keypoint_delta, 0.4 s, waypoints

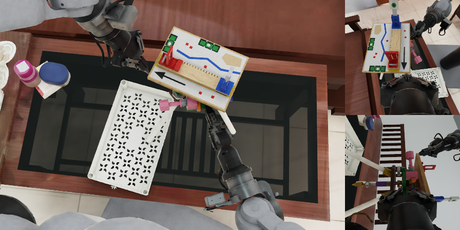R 85 913 298, -36 0 93, 1 -100 0, 10. L -60 846 361, 39 91 -16, -39 1 -92, 0. Camera 1193, 0 96 29, 100 0 0

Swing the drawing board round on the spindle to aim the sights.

R500500500500490500500510500 L501499493502501504500500504
